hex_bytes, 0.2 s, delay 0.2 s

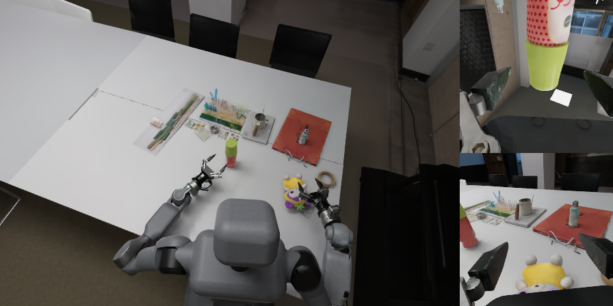R 405 1067 523, -20 26 95, 98 -3 22, 88. L -23 1136 682, 69 -14 71, -72 0 70, 88. Camera 1289, 2 84 54, 100 -2 0

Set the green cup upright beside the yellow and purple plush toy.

8008008008008008000007ED81090F800800800000
